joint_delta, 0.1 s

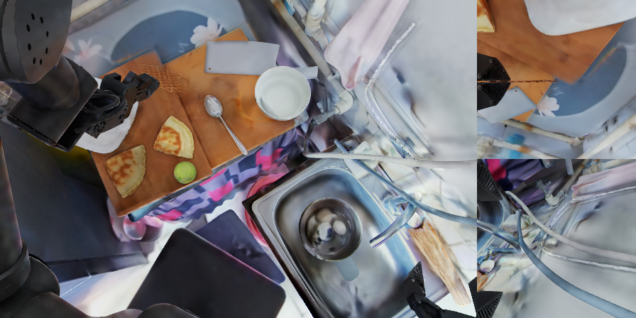R joints 21 -10 -30 -152 9 68 53, 374 -342 199, 78 21 -59, 27 -96 1, 103. L joints -138 17 157 -130 -117 5 -43, 411 381 140, 64 0 -77, 77 0 64, 1. Camera 215 28 966, 17 10 -98, 52 -86 0

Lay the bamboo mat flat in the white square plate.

L500500501501501499497499
